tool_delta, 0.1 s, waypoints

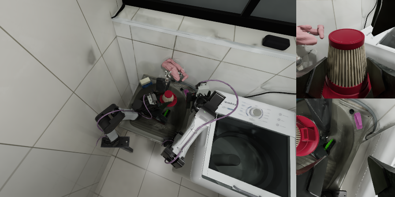R 271 695 341, -5 58 81, 100 -3 8, 79. L 116 723 381, 89 -37 27, 32 8 -94, 73. Camera 970, -2 89 46, 100 2 0

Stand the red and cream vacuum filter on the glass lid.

R513455498523502487501 L443509512497483493467
